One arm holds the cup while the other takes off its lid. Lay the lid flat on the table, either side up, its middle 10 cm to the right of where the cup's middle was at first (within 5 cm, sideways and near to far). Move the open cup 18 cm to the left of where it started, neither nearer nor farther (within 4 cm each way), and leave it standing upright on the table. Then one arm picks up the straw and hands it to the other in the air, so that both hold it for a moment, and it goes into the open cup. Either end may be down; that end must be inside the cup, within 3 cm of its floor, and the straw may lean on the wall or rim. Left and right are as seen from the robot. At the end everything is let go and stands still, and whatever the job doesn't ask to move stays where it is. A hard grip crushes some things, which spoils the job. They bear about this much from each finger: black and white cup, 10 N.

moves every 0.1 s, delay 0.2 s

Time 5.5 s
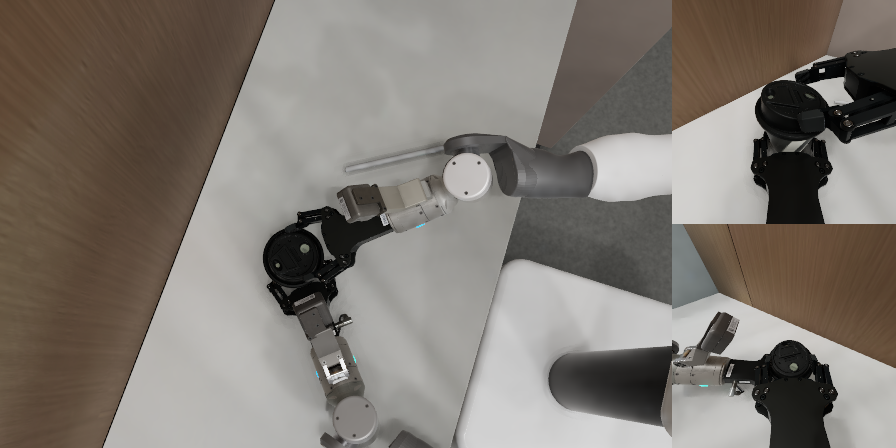C578 R488740288411535469467500594067e624731319 L486761291465531589593500537068e573726185

R500499501496500498490
R500498501493500497490
R499497502490500497490
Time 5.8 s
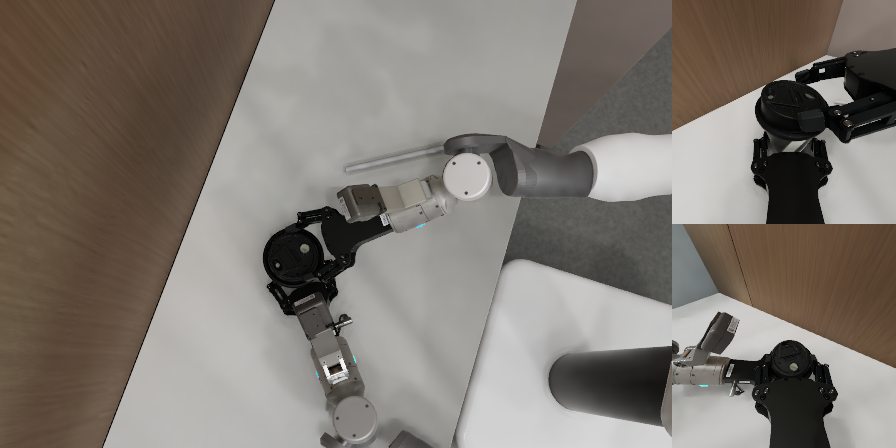C578 R488740288412535469467501594066e624731319 L486762291465531589593500537068e573726185

R499496502489499497490
R499495502488499496490
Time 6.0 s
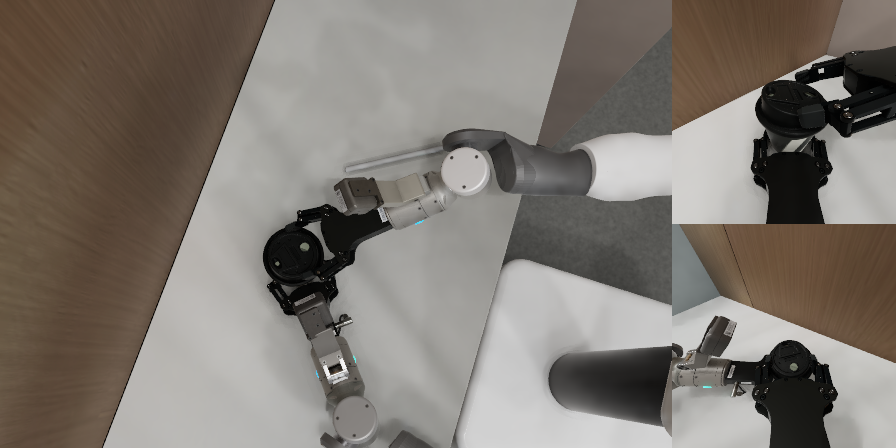C578 R487740289412535467468509594066e624731318 L487762291465531589593500536068e573726185

R499494501488499496490
R499491500494500498490
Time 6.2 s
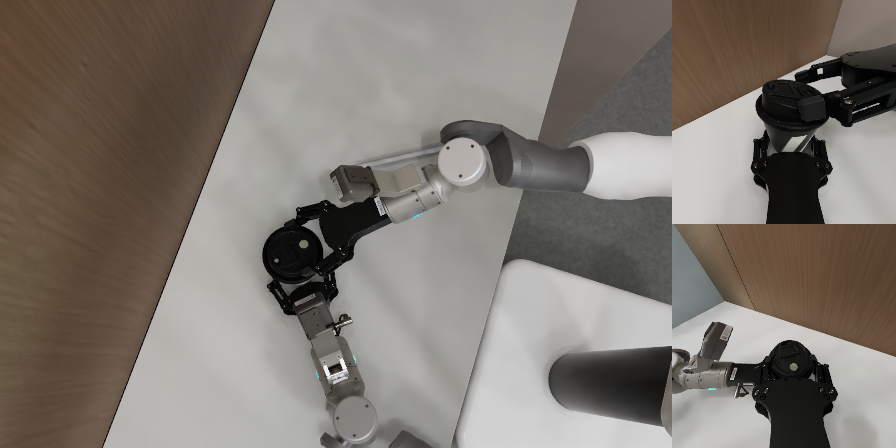C578 R487739290413534464468516593066e623731318 L487761291465531589593500536068e573726185

R499490502500500500490
R499483502506500503490
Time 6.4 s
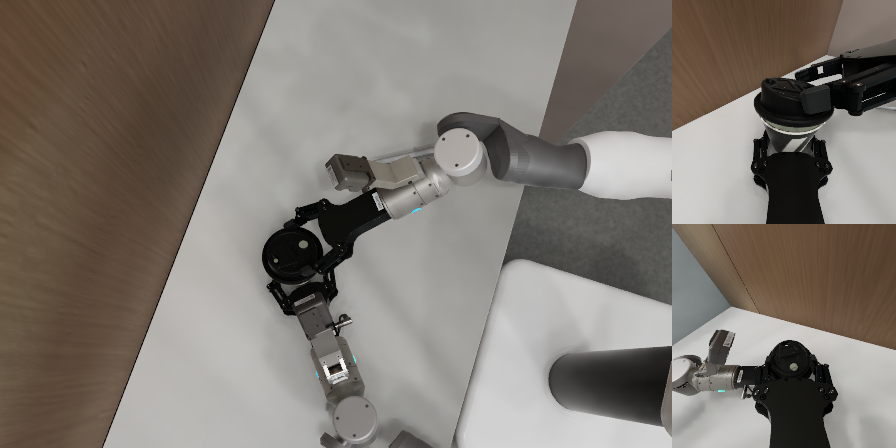C578 R487738290414534461467523592066e622731317 L486761291465531588593500537068e573726185

R499480504510500504490
R499487502507500503490
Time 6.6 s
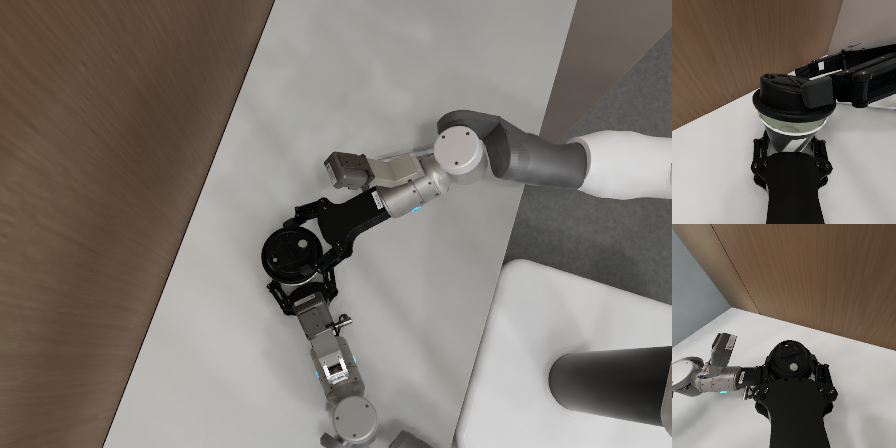C578 R487736290414534462467522592066e622731318 L486761291465531588593500537068e573726185

R500495501
hold
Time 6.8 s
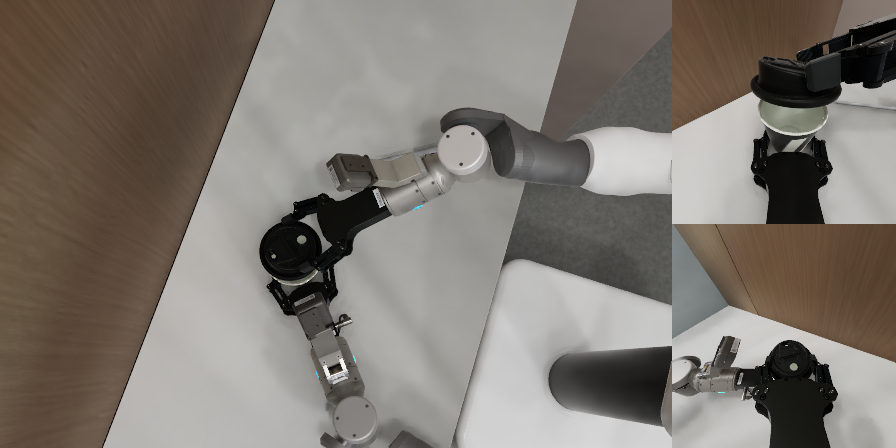C578 R487732291413534464467515593066e621730319 L486761291465531588593500537068e573726185

hold
hold
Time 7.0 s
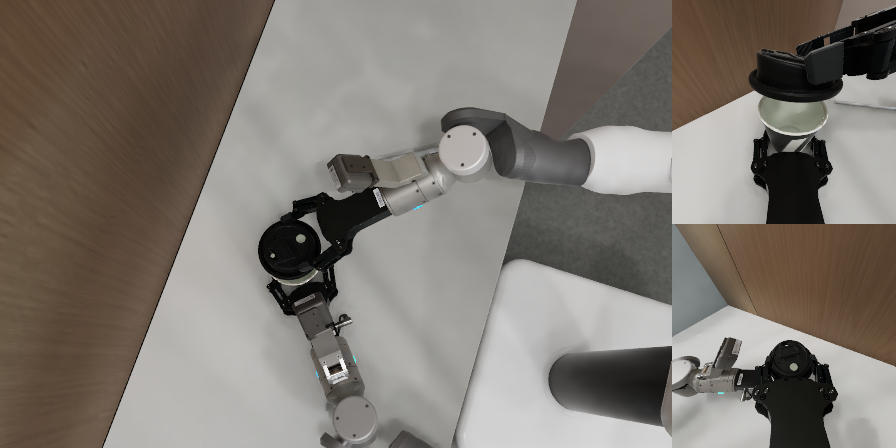C578 R487731291413534464467514593066e621730319 L486761291465531588593500537068e573726185

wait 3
R503499509502501500490 L498494494500499500500
R507499518504502501490 L496488487500498500500
R511501528505503502490 L491491475500496500500
R513503533506503503490 L489497468500496500500
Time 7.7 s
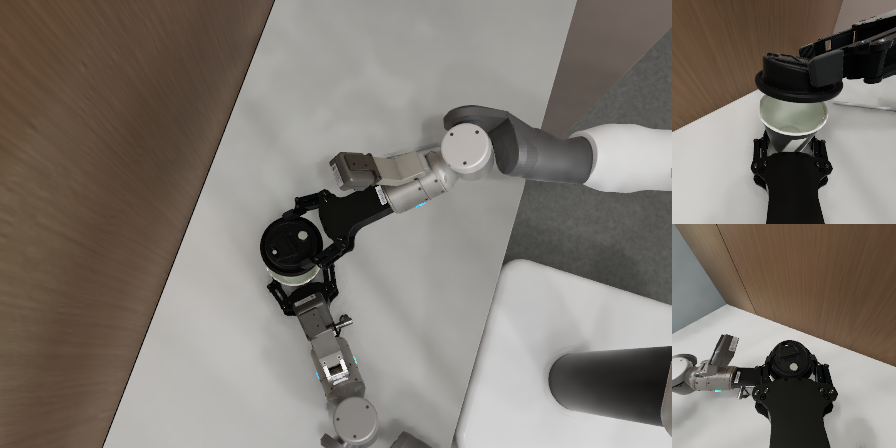C578 R488731293413535465467512594066e622730320 L486760289465531588593500537068e573726183

R513504531506503502490 L489501467499496500500
R511514524504503501490 L489500467499496500500
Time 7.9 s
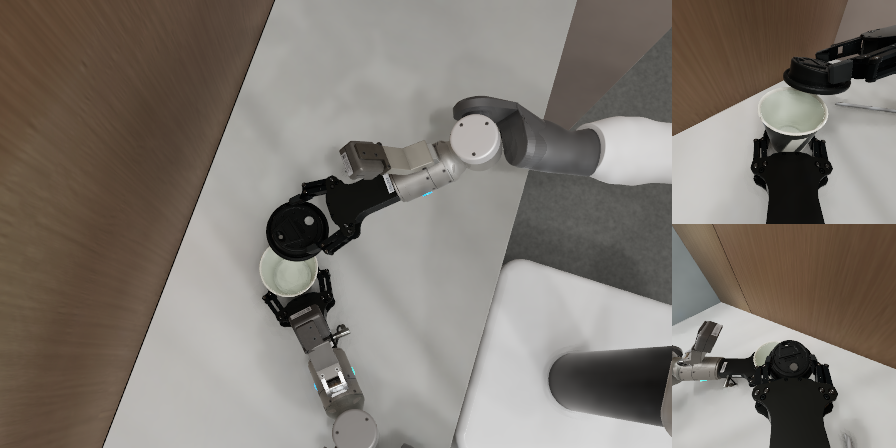C578 R490732299411535469469507595066e626730323 L484758284463531587592500539068e574726180

R508523520503503501490 L489500466500496500500
R509531520502503500490 L488501464500495500500
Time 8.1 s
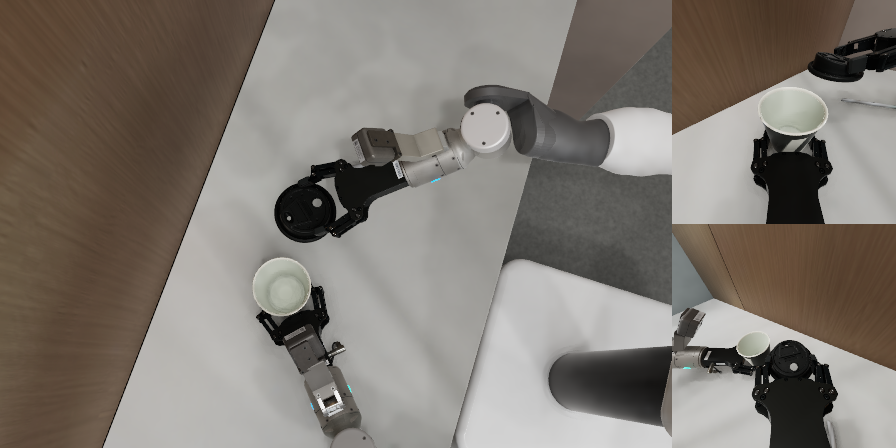C578 R493733305410534472471503596066e629731326 L482758278460531586591500542068e575726176

R505520513 L493501477500497500500
R502522507500502500490 L493500478500497500500
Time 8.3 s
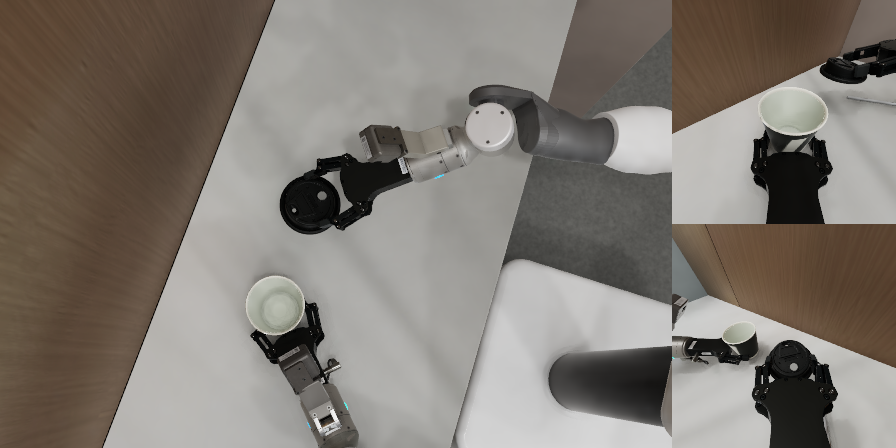C578 R495740309409534475474500596066e633731326 L479758269457531585589500545068e576726172

R500526503500503501490 L491499472500497500500
R502533502500503498490 L489500467499496501500
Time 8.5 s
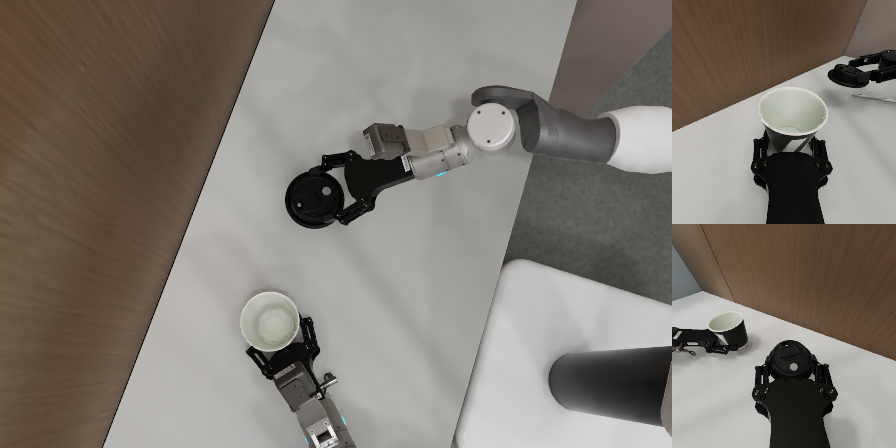C578 R495742311409533477475499597066e635732326 L478758265456531584588500547068e576725170

R502522500 L493500478500497501500
R500515501 L495502483
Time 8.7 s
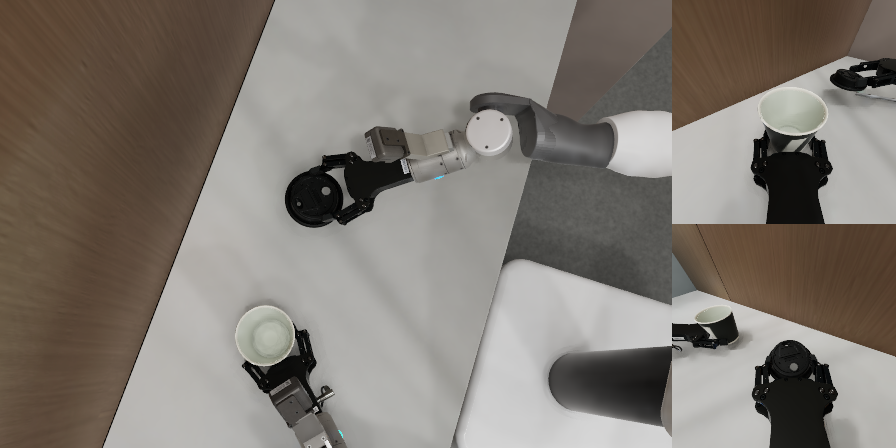C578 R495748312408534478477499597066e636733325 L476758260454531583587500549068e577725168

R500515501 L495503484500498499500
R501516500 L494503483
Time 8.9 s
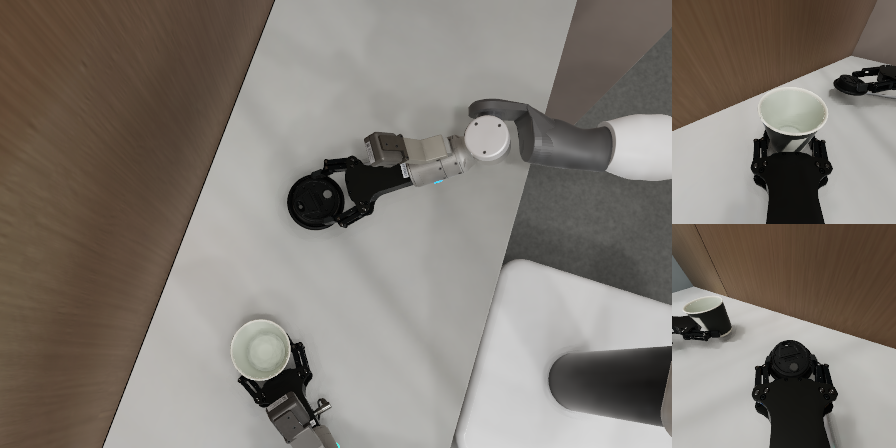C578 R496752312409535479478499597066e636733324 L475758256452531582587501550068e577725166

R501513499 L496502487
R500508498 L497502491
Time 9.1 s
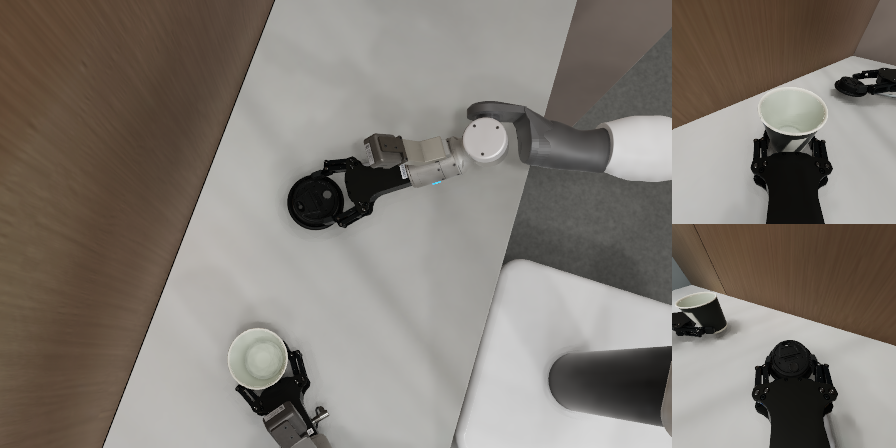C578 R496755313408535479478499597066e636734324 L474758253452531582586500551068e577725165

R500507498 L497503493
R500507499 L498504494
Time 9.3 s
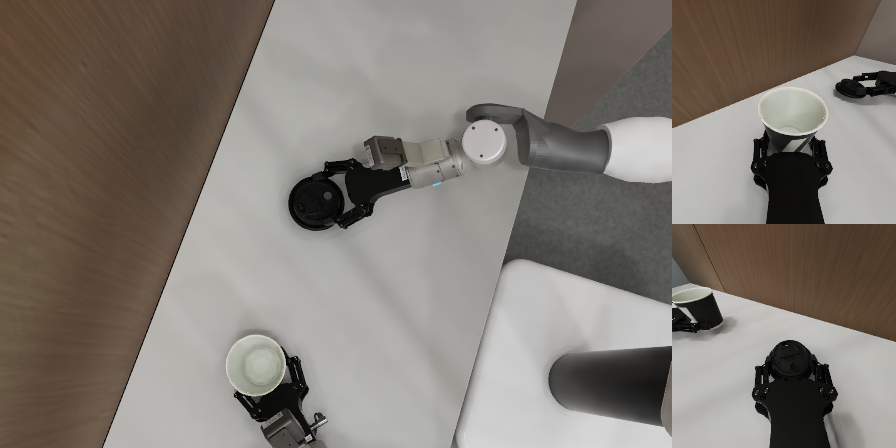C578 R496757313409535479478499598066e636734324 L473759251451531582586500551068e577724164

R500508499 L497505493
R500508499 L497504493
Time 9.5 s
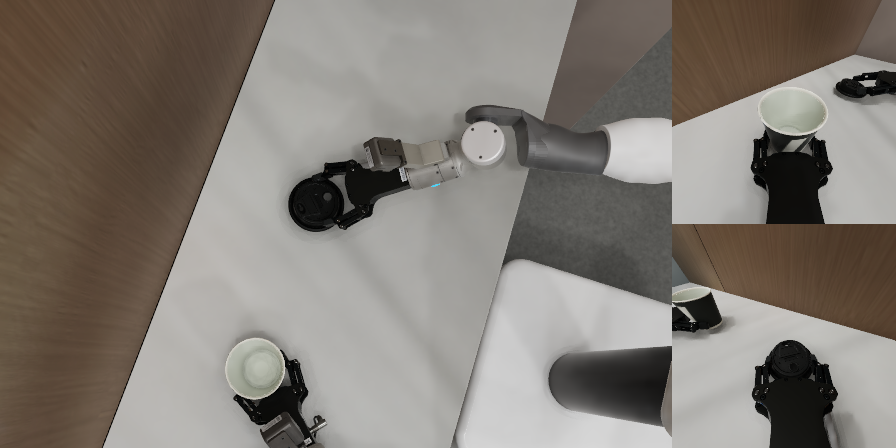C578 R496758313408535479478499598066e636734324 L473759250451531582586500551068e577724164

R500508498 L497504494
R500506499 L497502496
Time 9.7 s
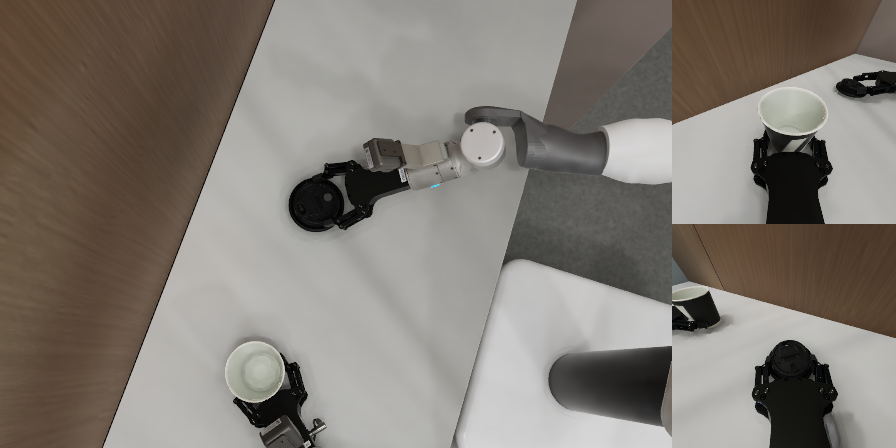C578 R496759313408535479478499598066e636734323 L473761249451531582586500551068e577724164

R500503498 L498501497
hold
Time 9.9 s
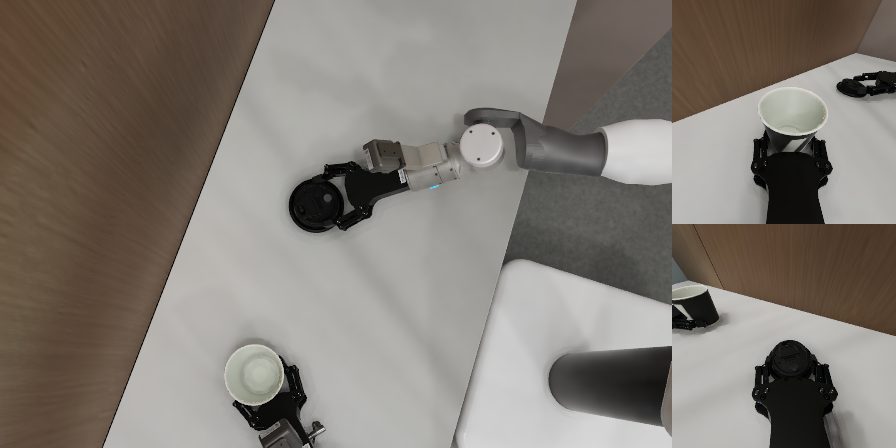C578 R496761313409535479478499598066e636734323 L472761248451531582586500551068e577724164

hold
hold
